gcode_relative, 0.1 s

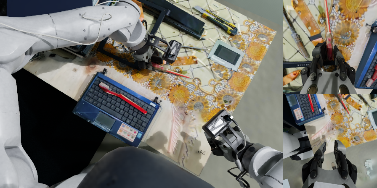R 361 -94 121, 21 64 -74, 95 -30 0, 26. L 493 168 16, 7 -43 -90, -99 -14 0, 22. Camera 179 30 843, 23 14 -96, 52 -85 0

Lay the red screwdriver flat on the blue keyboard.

T1 G91 G1 X0.0 Y0.0 Z0.0 A0.0 B0.0 C0.0 S26.2
T2 G91 G1 X0.0 Y0.0 Z0.0 A0.0 B0.0 C0.0 S0.0
